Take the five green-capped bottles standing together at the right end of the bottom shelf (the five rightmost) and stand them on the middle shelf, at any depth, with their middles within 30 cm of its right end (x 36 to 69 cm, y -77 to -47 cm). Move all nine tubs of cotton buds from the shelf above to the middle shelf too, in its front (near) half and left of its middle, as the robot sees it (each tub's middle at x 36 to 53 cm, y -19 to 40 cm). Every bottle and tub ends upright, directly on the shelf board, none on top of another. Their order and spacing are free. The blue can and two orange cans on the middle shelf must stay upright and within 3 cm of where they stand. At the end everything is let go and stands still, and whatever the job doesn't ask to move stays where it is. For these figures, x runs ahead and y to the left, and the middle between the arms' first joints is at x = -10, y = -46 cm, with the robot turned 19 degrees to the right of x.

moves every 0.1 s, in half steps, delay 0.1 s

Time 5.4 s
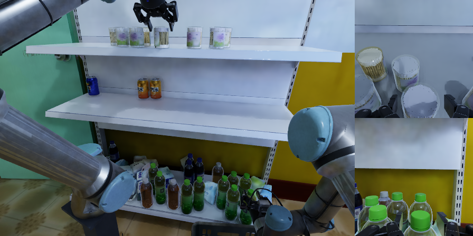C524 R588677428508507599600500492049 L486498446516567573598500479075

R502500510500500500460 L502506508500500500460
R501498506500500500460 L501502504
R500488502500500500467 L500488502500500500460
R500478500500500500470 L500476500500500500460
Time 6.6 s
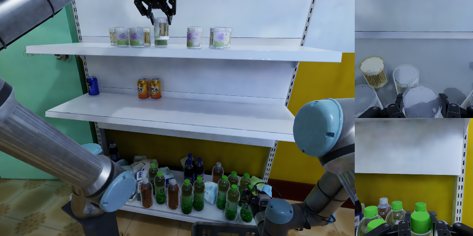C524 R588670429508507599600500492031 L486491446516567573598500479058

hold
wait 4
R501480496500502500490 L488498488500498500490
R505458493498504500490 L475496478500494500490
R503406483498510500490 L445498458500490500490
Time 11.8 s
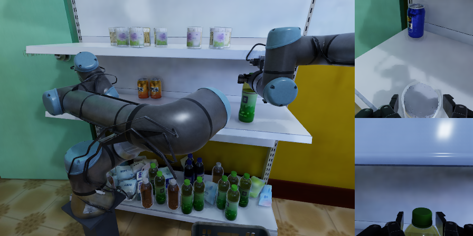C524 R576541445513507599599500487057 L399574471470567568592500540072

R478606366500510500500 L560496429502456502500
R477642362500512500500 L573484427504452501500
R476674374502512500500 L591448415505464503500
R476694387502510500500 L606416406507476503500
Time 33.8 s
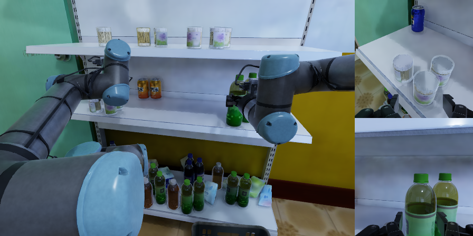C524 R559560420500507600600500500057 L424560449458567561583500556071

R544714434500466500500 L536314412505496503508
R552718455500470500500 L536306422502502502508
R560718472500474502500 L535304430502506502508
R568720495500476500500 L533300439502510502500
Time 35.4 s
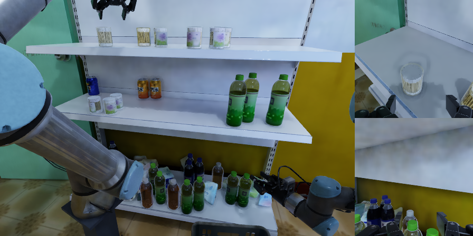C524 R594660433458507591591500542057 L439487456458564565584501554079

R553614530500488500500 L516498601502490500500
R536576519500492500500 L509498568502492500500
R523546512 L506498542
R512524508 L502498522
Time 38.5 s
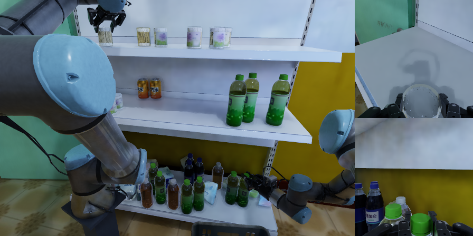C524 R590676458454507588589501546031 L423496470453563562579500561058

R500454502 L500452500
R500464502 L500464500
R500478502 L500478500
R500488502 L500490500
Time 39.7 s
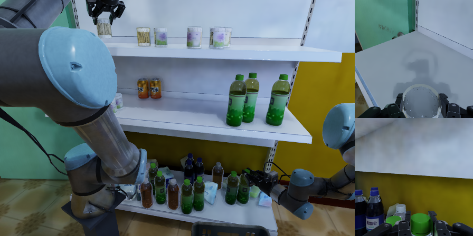C524 R590670459454507588589501546031 L423490470452563561579500561058

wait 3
R497482486500502500490 L500492488
R493464475500504500490 L499486474500498500490
R483424444500510500490 L500482439
R474388419500516500490 L502478408500496500490
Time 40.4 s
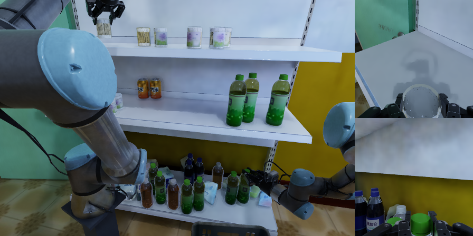C524 R590668457455507589589500546031 L422490468452563561579500561058

R468358396500520500490 L506496375
R462338379500522500490 L512514351
R458328368500522500490 L520544349500502500490
R456322360500522500490 L525572355500506500490
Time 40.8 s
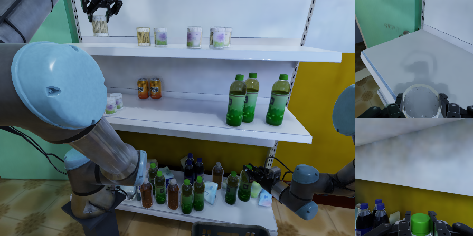C524 R586650445462507592592500538031 L424489453452563561578500562058

R458320357500520500490 L532602380500512500490
R458318355498520500490 L538628403500516500490
R462316359498518500490 L542650435500520500490
R465312360498518500490 L543664461500522500490
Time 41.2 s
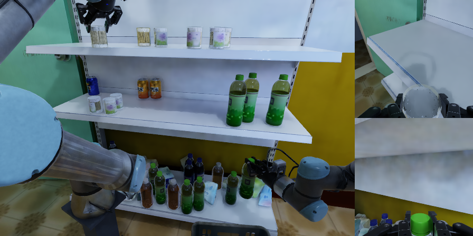C524 R580628429470506595595500530031 L428502438455563563581500558058

R469308370498516500490 L544672483500524500490
R472302377500516500490 L543678500500524500490
R479296390500514500490 L539680513500524500490
R483290401500514500490 L539682521500524500490
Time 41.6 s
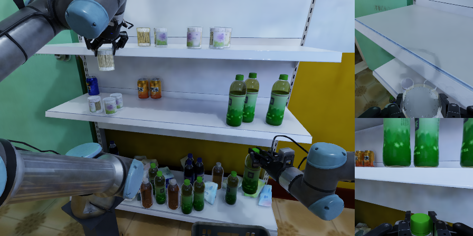C524 R576604414476507597597500524031 L433522437461563567586500550058

R490284418500514500490 L537682532500522500490
R497278431498514500490 L534682540500522500490
R503270453500514500490 L533678553500520500490
R508268468500514500490 L529674564500520500490
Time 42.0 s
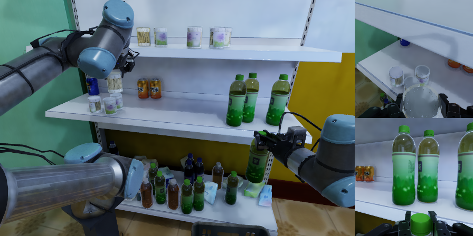C524 R575578405482507598598500518030 L437544441468563570591500542058

R517268493500514500490 L526660583500516500490
R523270512500516500490 L523646597500514500490
R531294545500518500490 L517620621500508500490
R538318572500520500490 L511598640
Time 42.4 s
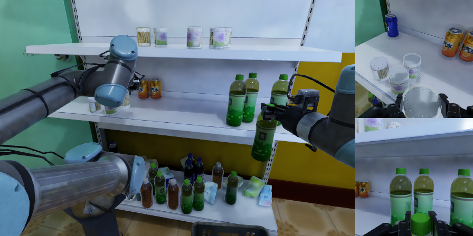C524 R577550405488506599599500512030 L441563451472563573593500536058

R546368609500522500490 L506568648500500500490
R552412641498524500490 L501548651500496500490
R551464647498522500490 L498532635
R549502645498522500490 L497524621500494500490
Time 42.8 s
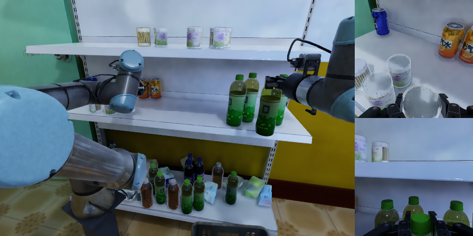C524 R582535418497506600600500503030 L441571468472563572593500536058

R537528615498516500490 L498520592
R527540586500512500490 L498522565
R517538554500508500490 L498520541
R510532533 L499518525
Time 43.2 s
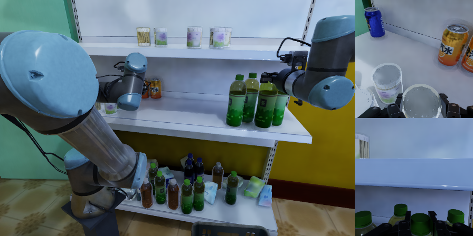C524 R586537432503507600600500497030 L441573479471563572593500538058

R507522517 L498512513
R504514509 L499508506
R503510504 L501506504
R502508502 L500504502
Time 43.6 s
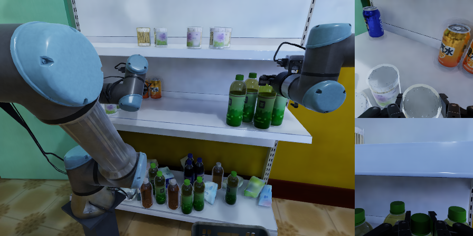C524 R587539434504506600600500496030 L441574480471563572593500538058

R502506502 L500504502
R502506502 L500504500
R502504500 L500504500
R502504500
R502504498498500500526 L500504500498498500514
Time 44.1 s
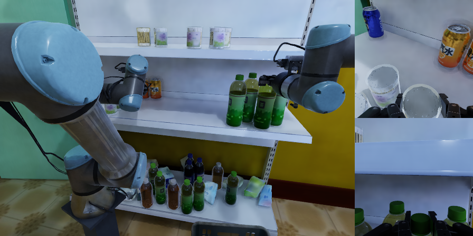C524 R587539434504506600600500496030 L441574481471563572593499538058

R502504498498500500526 L500502498498498500513
R499506476498500500526 L506498480498498500513
R497506452498502500526 L514494465498500500513
R494534416500506500518 L530488423498506500509
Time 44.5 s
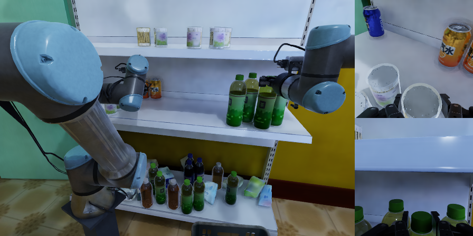C524 R588541433504507600600500495053 L441575480470563572592500538071

R488560386502512500500 L543486386498512500500
R481612383502516500500 L553472353498520500500
R476652387502520500500 L560458336498528498500
R468688410502520500500 L560424338498534498500
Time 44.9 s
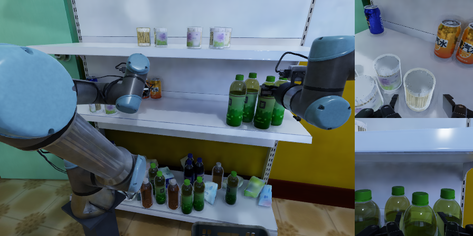C524 R586550420510507599600500490056 L447572466474564573594500533071

R464708430500520500500 L560394346496538499500
R459724457500516500500 L557360365496538499508
R457732478500514500500 L554336379496538499508
R460734502500510500500 L551320394496536499508
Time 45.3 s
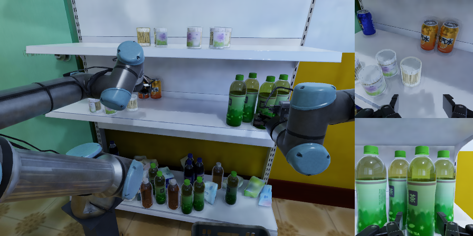C524 R582576413518507598598500482056 L454559449486565575598500518071

R461736518500508500500 L549308405498536498508
R466734535 L549302415498536500500
R469734549 L550298423498534500500
R475732562502500500500 L552296433496534501500
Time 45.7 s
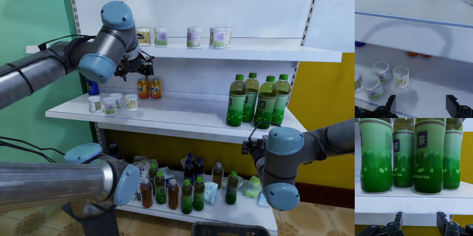C524 R578604416521507598598500479056 L460536438497566575600500503079

R479730571502498502500 L556294440496534501500
R483726581502496502500 L559296460496530501500
R486726586500494500500 L566296475496526501500
R489726588500492500500 L572314513496516501500
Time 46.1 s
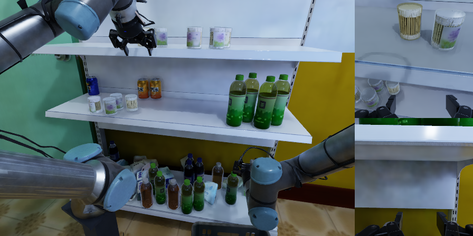C524 R575632425520507598598500480056 L467511432507567574600500490079

R489724590500490500500 L578330544494506501500
R489710582500490500500 L573366573494494501500
R490692573502488500500 L569396593496486501500
R491658559502490500500 L556428591496484501500
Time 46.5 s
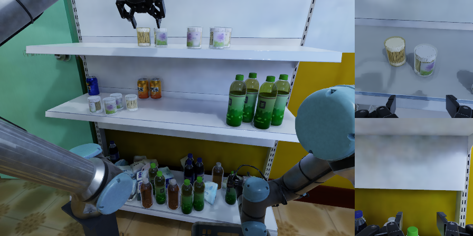C524 R574658435517507598599500483056 L476492437508569572599500488079

R493628546502490500500 L547452583498482500500
R494586530500494500500 L532470559498486500500
R496552519 L517482537498490500500
R496526511 L510490520
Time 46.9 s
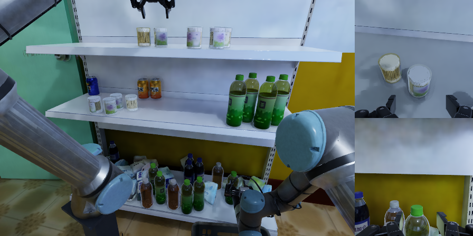C524 R574673440513507599599500487056 L482487447503569572600501495079

R497510507 L504494509
R497502505 L501496504
R497500505
R496498503
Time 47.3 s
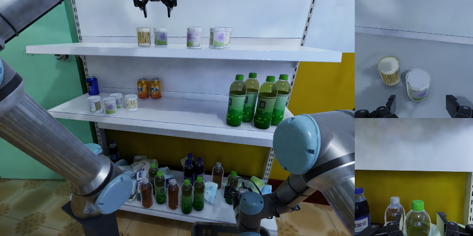C524 R574675440513507599599500487056 L482486447502570572600501496079

hold
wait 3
R503500516 L501508514
R506502531 L501514528
R511508567 L503530558
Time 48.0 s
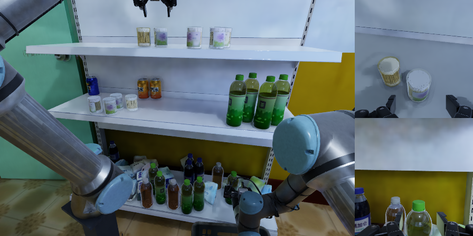C524 R573674441513507599599500487056 L482486448502570572600501497079

R518514594 L506546582
R519518608 L506558593
R520518614 L506566595
R517516599 L505562578
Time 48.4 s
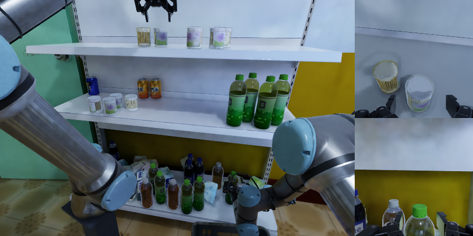C524 R575676452513507599599500487056 L482491458502570572600501496079

R514514583 L504556562
R511510559500500500492 L503542544500502500496
R508508539500500500492 L502530530
R507506525500500500460 L501520518500502500460
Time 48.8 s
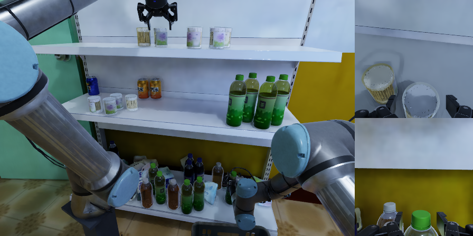C524 R576677462513507599599500487056 L483497465502570572600501496079

R505504515500500500460 L502512512500500500460
R504502509500500500460 L501508506500500500460
R503500506500500500460 L501502504500500500460
R502490502500500500468 L502490502500500500460
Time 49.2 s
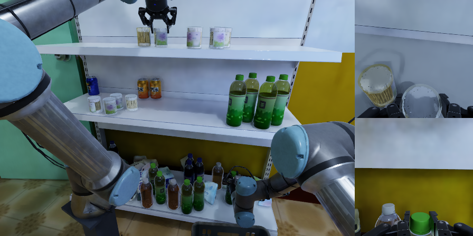C524 R576677463513507599599500487032 L483498466503569572600500496058

R502480500500500500469 L502478502500500500460
R502464500500500500469 L502460502500500500460
R502448500500500500469 L500442500500500500460
R502452500 L500452500
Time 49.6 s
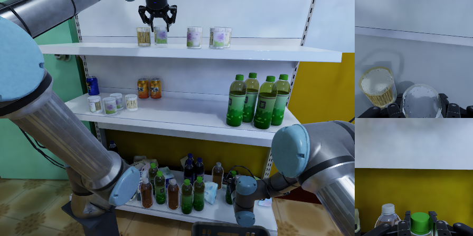C524 R577675463513508599599500487032 L483495466502570572600501496058

R502462500 L500464500
R502476500 L500480500
R502484502 L502490500
R500490502 L502496500
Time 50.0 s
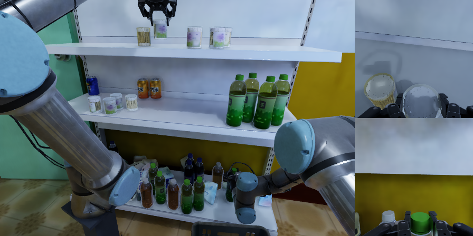C524 R577672463513508599599500487031 L483491466502570572600501496058

R500492502
R500496500
hold
hold
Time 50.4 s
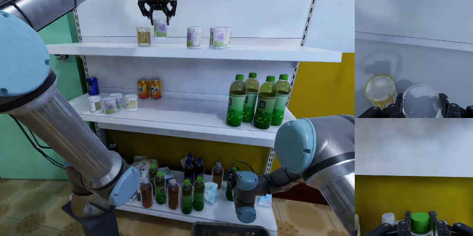C524 R577670463513507599599500487031 L483491466502570572600501496058

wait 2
R502482487502502500490 L493496487
R503464473500504500490 L489492474
R505420440500510500490 L472486440500502500490
R504384414500512500490 L458482410
R505352387500516500490 L442488381500504498490
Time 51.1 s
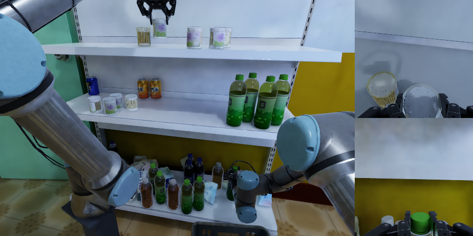C524 R577665459515507599599500485031 L481490462503570572600501496058

R507334368500518500490 L432496358500506500490
R507324356500516500490 L424518350
R507318350500516500490 L420536349
R509316346500514500490 L423562368
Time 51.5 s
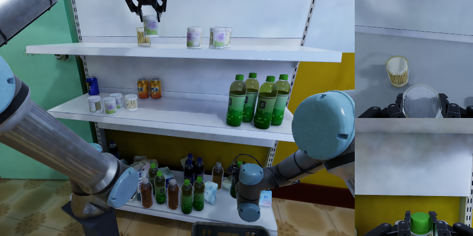C524 R578644444522507597598500478031 L473490445504570572600500494058

R511314345500512500490 L428582390500498500490
R511312347500510500490 L438614422500492500490
R514310351500508500490 L445638450500488500490
R517306358500506500490 L451658479500484500490
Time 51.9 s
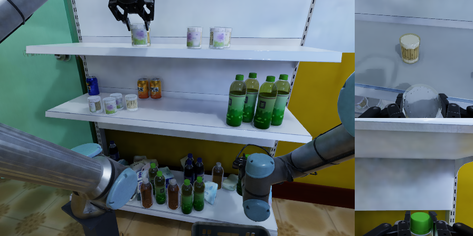C524 R579621426527506596596500473031 L465500433503570572600500495058

R521302366 L455672501500482500490
R525296379 L457678519500480500490
R530290390498504500490 L459682528500478500490
R535284408 L458682535500478500490
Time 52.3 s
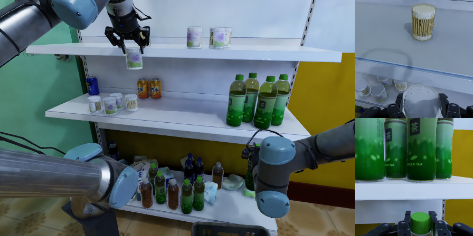C524 R582597411528506596596500472031 L459521433498570572600501503058

R540280421 L457682539500478500490
R547276440 L454682546500478500490
R553270457 L452680548500480500490
R566272481 L450676557500480500490
